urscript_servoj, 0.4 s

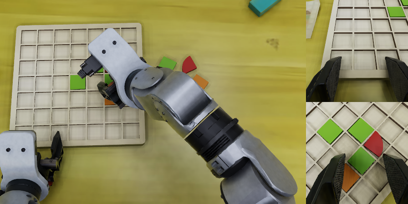R joints -63 -9 38 28 42 58 -1, 359 51 25, 43 45 -78, 71 -71 -2, 44. L joints 5 47 -26 -29 -52 18 40, 263 165 16, 84 1 -55, 2 -100 0, 53. Camera 100 -19 705, 31 0 -95, 1 -100 0
servoj([-1.1027, -0.1592, 0.6696, 0.4903, 0.7250, 1.0141, -0.0094]) # right
rq_move(119) # right
servoj([0.0801, 0.8185, -0.4607, -0.5076, -0.9079, 0.3057, 0.7042]) # left
rq_move(90) # left

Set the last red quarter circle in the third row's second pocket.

servoj([-1.0118, -0.2768, 0.5714, 0.2535, 0.7880, 1.0914, -0.0929]) # right
rq_move(159) # right
servoj([0.0942, 0.8221, -0.4815, -0.4922, -0.9222, 0.3291, 0.6951]) # left
rq_move(92) # left
